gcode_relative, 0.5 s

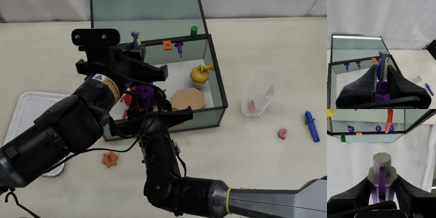R 284 45 287, 95 19 -24, -19 98 2, 37. L 331 57 380, 83 -31 -46, -24 -95 21, 17. Camera 3 4 852, 40 1 -92, -2 -100 -1

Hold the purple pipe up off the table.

T1 G91 G1 X-1.0 Y0.8 Z-0.2 A-0.3 B-0.1 C0.3 S0.0
T2 G91 G1 X0.0 Y0.3 Z0.6 A0.0 B0.0 C0.0 S0.0
